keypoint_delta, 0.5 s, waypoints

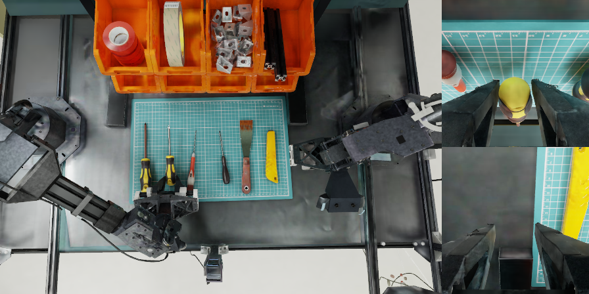R 241 673 91, 1 100 3, -100 1 -2, 34. L -114 764 39, -2 75 66, -100 1 -3, 26. Camera 798, 3 99 17, 100 -3 0

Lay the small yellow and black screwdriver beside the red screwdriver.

R500500500505500500496501500 L497510497523497503471498501
